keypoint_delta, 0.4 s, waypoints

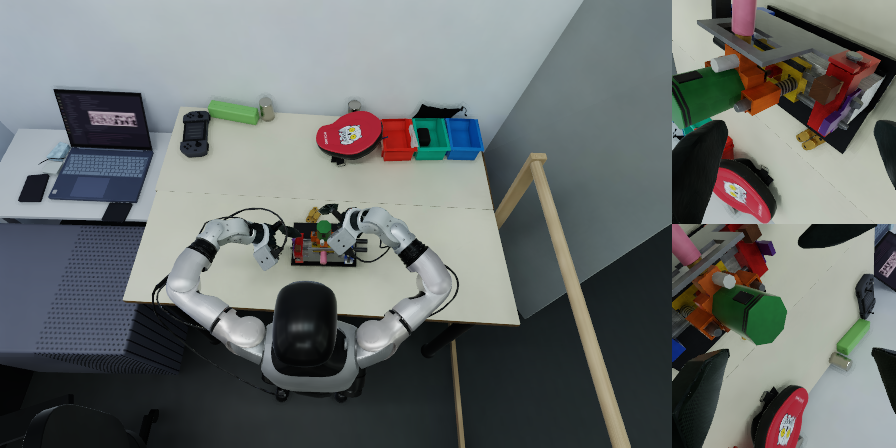R 8 870 477, -60 71 36, -62 -70 35, 81. L -112 954 458, 67 73 17, -71 69 -17, 81. Camera 1126, 2 88 48, 100 -2 0

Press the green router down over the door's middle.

R508487497504504497498499501 L500500500496503500502497501
